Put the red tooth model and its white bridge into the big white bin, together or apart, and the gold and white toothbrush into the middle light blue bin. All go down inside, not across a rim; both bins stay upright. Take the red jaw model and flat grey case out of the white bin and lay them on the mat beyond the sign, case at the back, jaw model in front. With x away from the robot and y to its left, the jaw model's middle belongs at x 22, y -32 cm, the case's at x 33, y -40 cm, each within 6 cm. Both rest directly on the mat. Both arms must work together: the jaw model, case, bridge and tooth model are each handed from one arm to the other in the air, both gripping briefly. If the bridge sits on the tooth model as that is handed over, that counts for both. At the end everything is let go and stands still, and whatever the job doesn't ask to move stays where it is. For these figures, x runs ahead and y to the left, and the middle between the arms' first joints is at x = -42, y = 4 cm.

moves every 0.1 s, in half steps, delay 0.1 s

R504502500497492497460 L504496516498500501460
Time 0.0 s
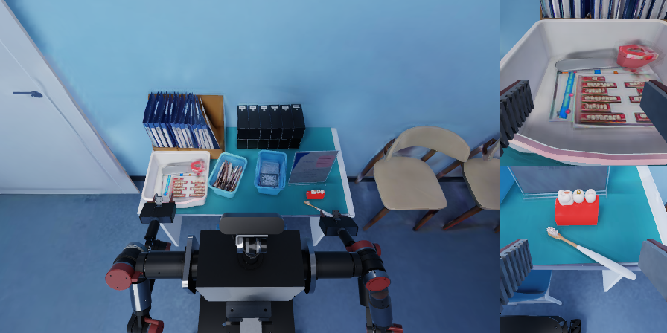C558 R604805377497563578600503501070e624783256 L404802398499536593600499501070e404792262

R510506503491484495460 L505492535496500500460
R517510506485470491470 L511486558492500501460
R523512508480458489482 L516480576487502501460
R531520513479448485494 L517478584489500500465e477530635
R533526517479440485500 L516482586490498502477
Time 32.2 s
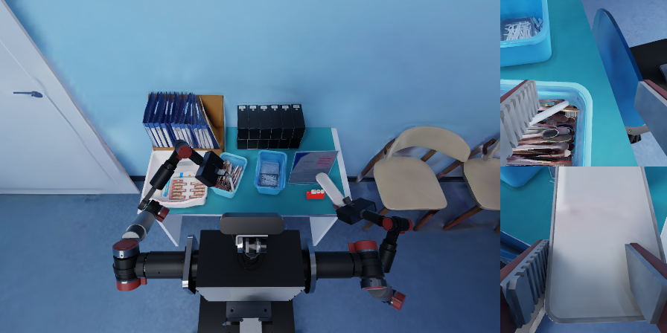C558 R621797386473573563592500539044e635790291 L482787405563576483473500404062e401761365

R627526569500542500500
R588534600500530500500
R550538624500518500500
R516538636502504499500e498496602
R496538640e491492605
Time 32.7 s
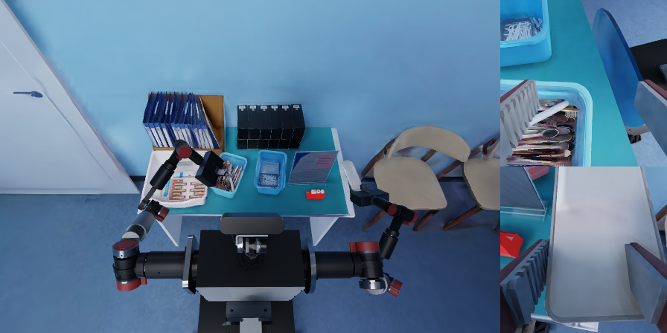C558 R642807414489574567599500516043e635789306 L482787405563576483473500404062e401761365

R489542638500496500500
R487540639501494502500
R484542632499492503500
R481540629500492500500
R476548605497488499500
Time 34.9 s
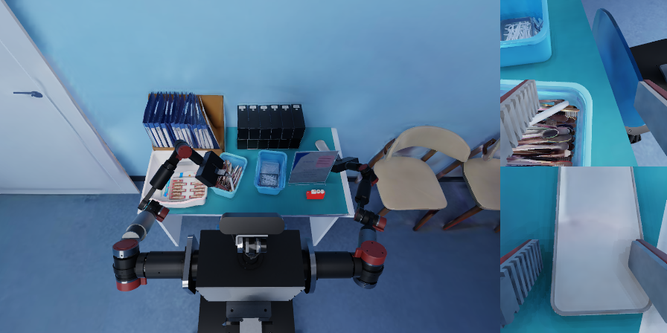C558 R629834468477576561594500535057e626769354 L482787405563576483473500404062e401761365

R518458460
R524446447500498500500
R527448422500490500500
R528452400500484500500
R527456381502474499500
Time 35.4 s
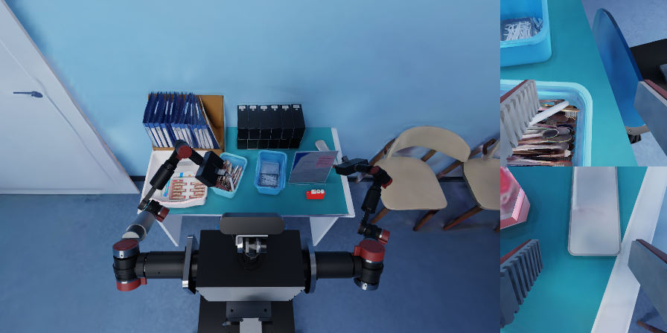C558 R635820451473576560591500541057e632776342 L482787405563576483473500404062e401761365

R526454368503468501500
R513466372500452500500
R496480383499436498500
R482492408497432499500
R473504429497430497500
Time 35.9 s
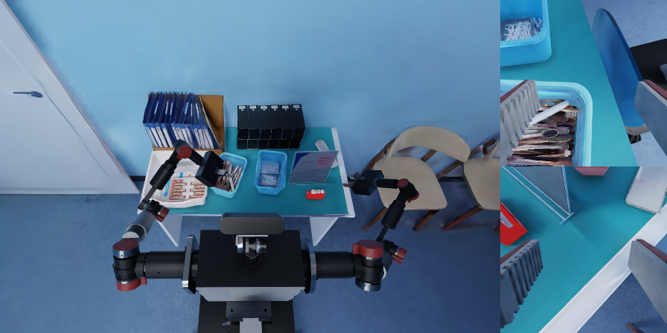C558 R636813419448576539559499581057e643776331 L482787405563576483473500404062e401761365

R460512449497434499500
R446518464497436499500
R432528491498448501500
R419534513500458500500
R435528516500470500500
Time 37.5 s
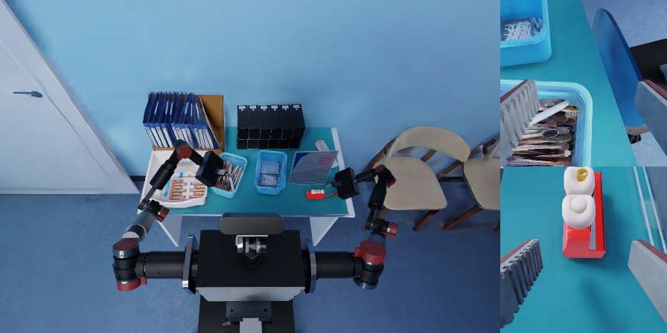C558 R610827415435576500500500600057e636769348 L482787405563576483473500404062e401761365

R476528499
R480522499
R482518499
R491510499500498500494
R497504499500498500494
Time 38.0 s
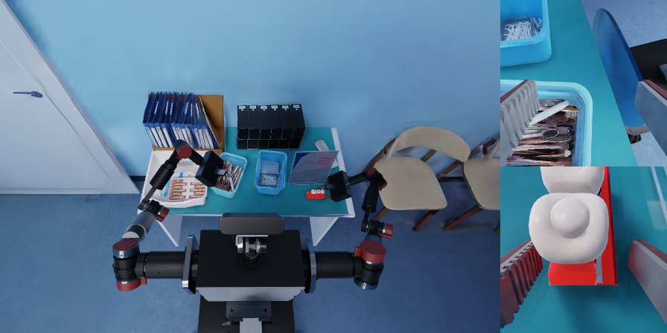C558 R604835414435576499499500600053e632772348 L482787405563576483473500404062e401761365

R500500500500500500488
R500500500500500500488
R500500500500500500488
R500500500500500500488
R500500500500500500488
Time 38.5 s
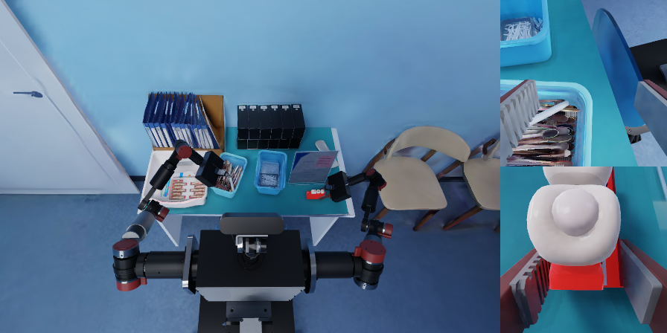C558 R604835414435576499499500600038e632772348 L482787405563576483473500404062e401761365

R500500500500500500494
R500500500500500500494
R500480496500500500494
R501462493500500500504
R495446487
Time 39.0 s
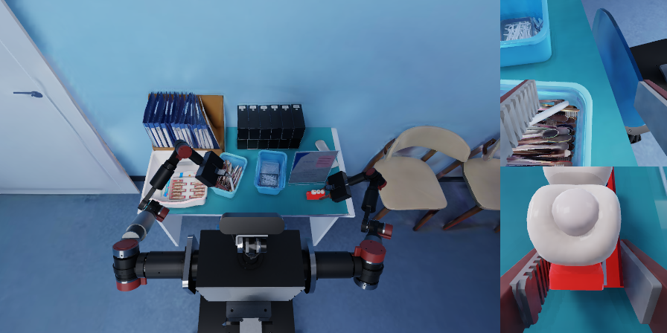C558 R604831413436577499498500600038e632773347 L482787405563576483473500404062e401761365

R493434483
R485424474
R477416470
R479436476
R486456482
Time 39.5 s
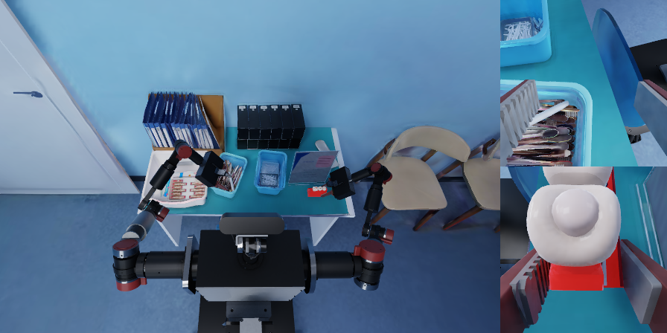C558 R600812408436577499498500600038e633775343 L482787405563576483473500404062e401761365

R494478491
R499496498
hold
hold
R483492496500504500500
R466486490
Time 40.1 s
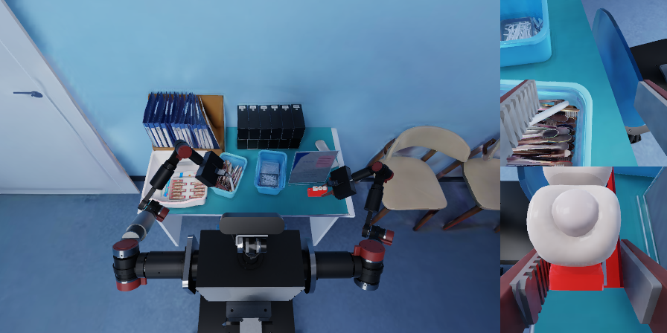C558 R598808406436577500500500600038e631777342 L482787405563576483473500404062e401761365

R440476479500506500500
R419464475500512500500
R403462473500512500500
R394464472500510500500
R386470479503510501500
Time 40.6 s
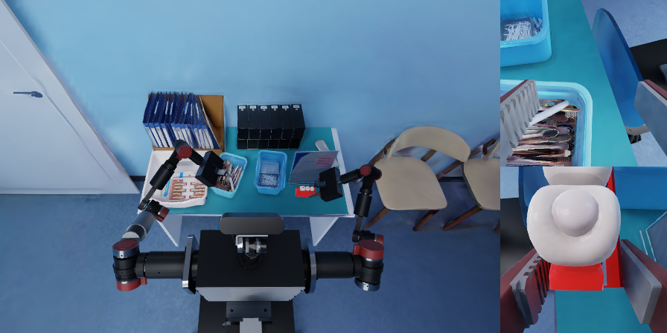C558 R576799400437577506510501599038e620783340 L482787405563576483473500404062e401761365

R382476485501510502500
R376482492500508500500
R370486494500508500500
R368490500500508500500
R367492502500506500500
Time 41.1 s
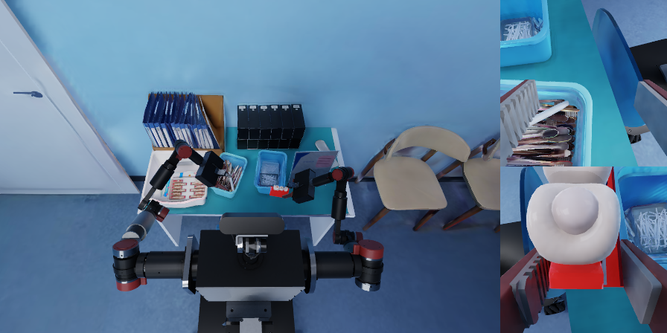C558 R542795398438577512520501598038e600786340 L482787405563576483473500404062e401761365

R370492503503506501500
R368494504503506501500
R382496502500506500500
R393494502500506500500
R423494501
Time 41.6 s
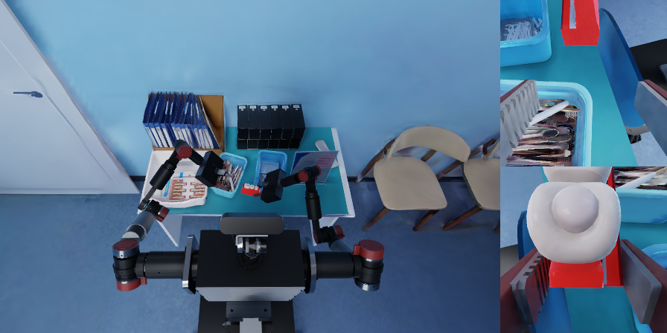C558 R509794399439577517526500596038e582784341 L482787405563576483473500404062e401761365

R451496501500502500500
R477498501
R494500500
hold
hold
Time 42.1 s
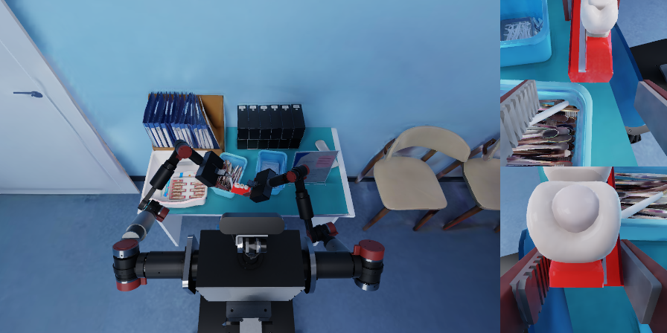C558 R503794399439577517527500596038e576783342 L482787405563576483473500404062e402762365

hold
L513510495
L527520491500502500500
L534526488
L537526485500504500500
L532520487
L527510491
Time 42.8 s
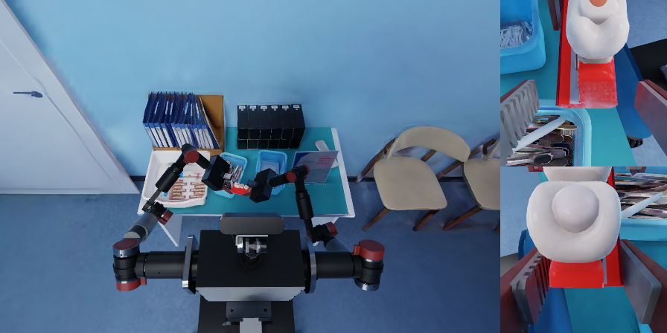C558 R503794399439577517527500596038e576783342 L490793402562576481471500404062e405764364

L516504496500500500494
L504502498500498500494
L500500500500498500488
L500500500498500501488
L500500500500500500488
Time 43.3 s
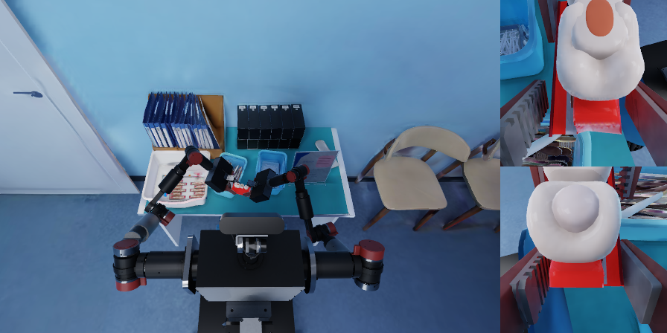C558 R503794399439577517527500596038e576783342 L492794402562576481471500404046e407765363

L500500500500500500488
L500500500500500500488
L500500500500500500488
L500500500500500500494
L500500500500500500494
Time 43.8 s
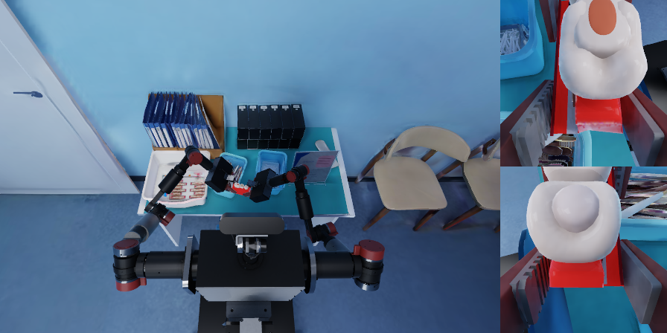C558 R503794399439577517527500596038e576783342 L492794402562576481471500404038e407765363

L500500500500500500494
L500500500500500500504
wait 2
R502500499500500500520
R502500499500500500520
R500500500500500500513
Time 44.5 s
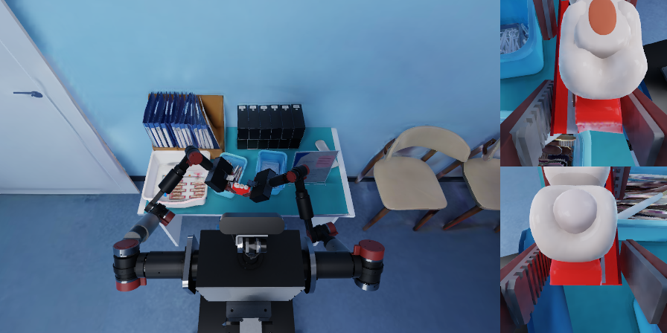C558 R503794399439577517527500596056e577783342 L491794402562576481471500404038e407765363

hold
hold
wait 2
R519496494
R539492489
R559488480 L483500505500498500500
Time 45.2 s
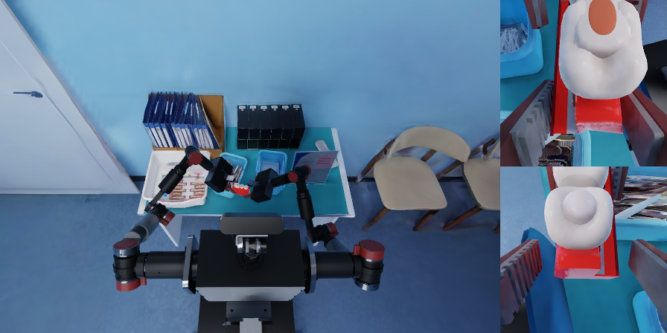C558 R506792398438577517527500596057e579784341 L491794401562576481471500404038e405765363

R574484474 L465500510500496500500
R579484466 L434500518500492500500
R583482460 L408502522500488500500
R564486467 L390504527501486502500
R544490476 L384502528500484500500
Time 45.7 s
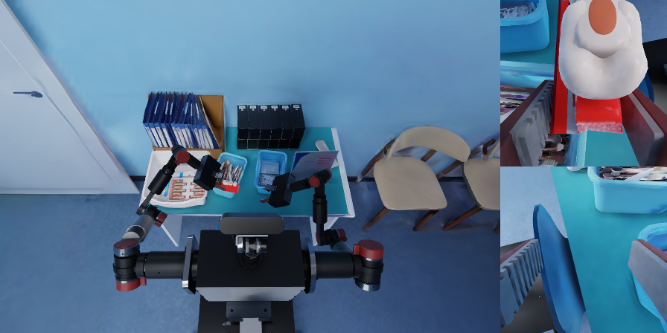C558 R526787389438577517527500596057e587787339 L472794407563576487480500402038e395766360

R521496489 L382502528498484501500
R506500498 L382502528498486501500
L382500528500484500500
L383500530500484500500
L385514531500484500500
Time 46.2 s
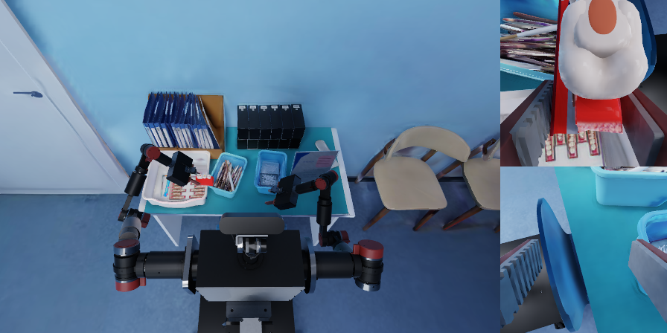C558 R529787388438577517527500596057e590788338 L440795415565576496494500400038e379765355

L390528532500484500500
L421556528500486500500
L448580526498488501500
L474592521498492501500
L490598519500494500500
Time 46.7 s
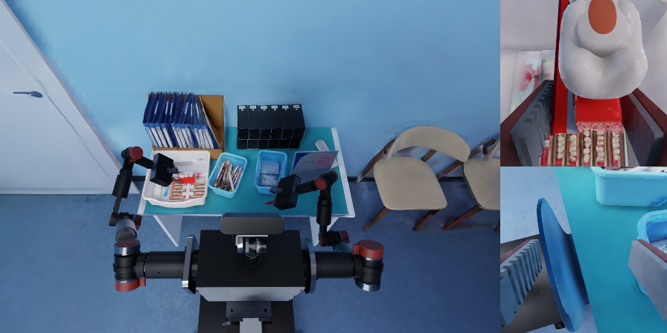C558 R529787388438577517527500596057e590788338 L421811422564577503506500400038e374765351

L497582514500494500500
L496564512
L499548507
L500534504
L501528502
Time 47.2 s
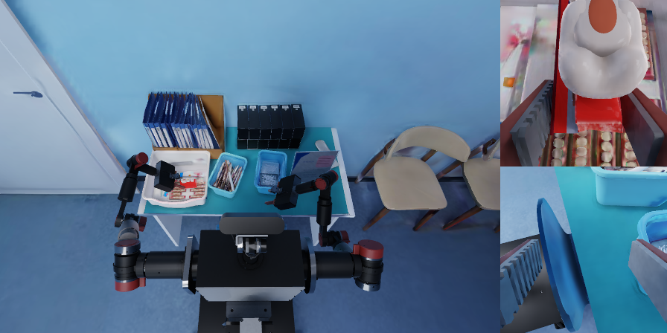C558 R529787388438577517527500596057e590788338 L420828425564576505509500400038e378768351

L501526502
L501518502
L500510500
L500502500500498500521
L500500500500498500521
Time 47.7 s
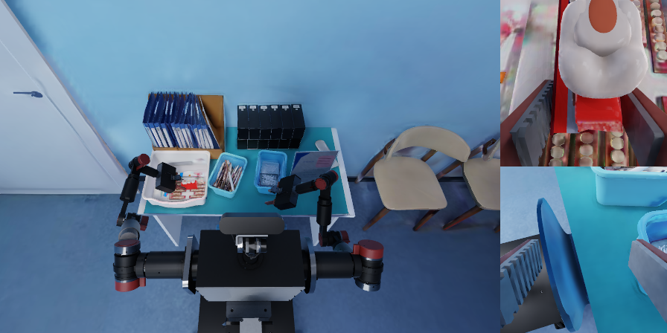C558 R529787388438577517527500596057e590788338 L420832426564576506509500400045e379768352

L500500500500500500514
hold
hold
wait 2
L488490498
L475480497
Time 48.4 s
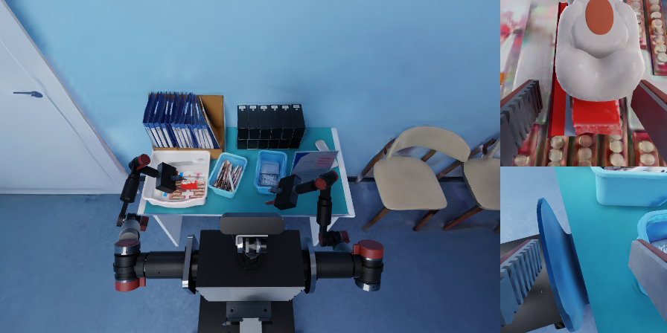C558 R529787388438577517527500596057e590788338 L420831425564576505509500400058e378768351

L466466496
L465454495
L473432492
L480414489
L485412489
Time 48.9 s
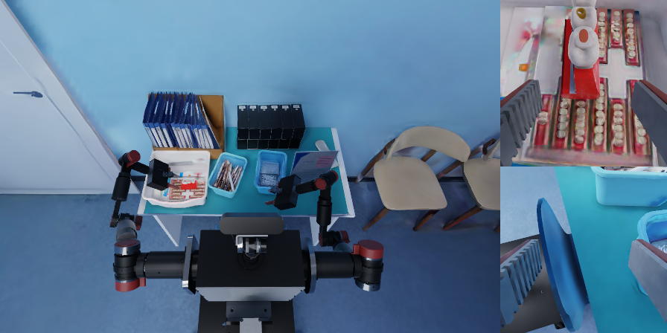C558 R529787388438577517527500596057e590788338 L412816423564576505509499400058e372765350

L485414491
L491436493
L493460494
L497480497
L500494500
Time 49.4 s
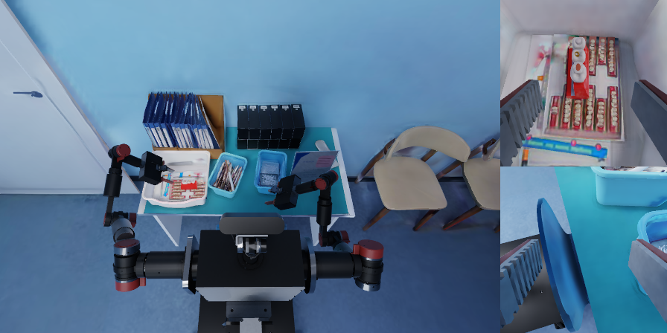C558 R529787388438577517527500596057e590788338 L410801421564576506509500400058e369762350

hold
hold
hold
hold
hold
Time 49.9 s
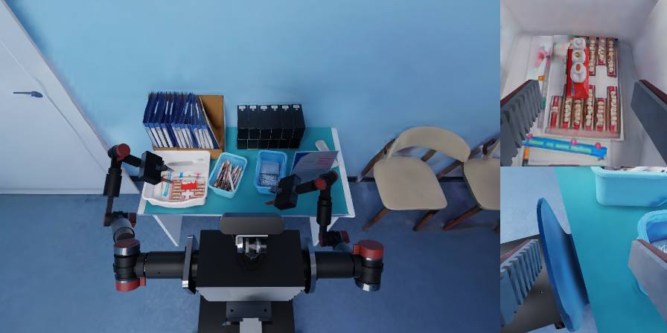C558 R529787388438577517527500596057e590788338 L410801422564576506509500400058e368761350

hold
hold
hold
hold
hold
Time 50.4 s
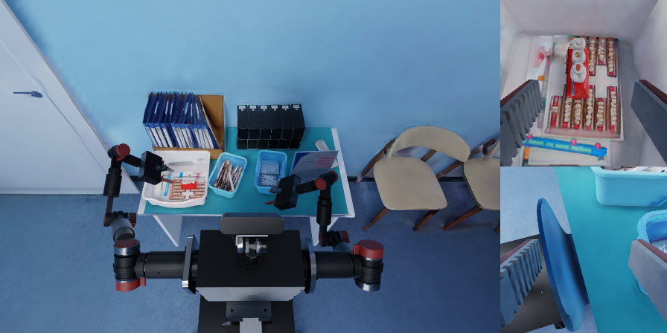C558 R529787388438577517527500596057e590788338 L410801422564576506509500400058e368761350

hold
hold
hold
hold
hold
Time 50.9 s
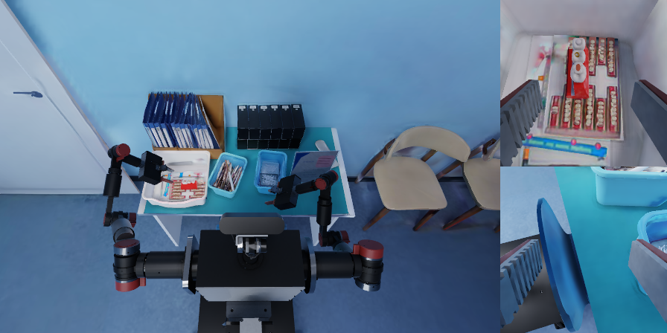C558 R529787388438577517527500596057e590788338 L410801422564576506509500400058e368761350

done
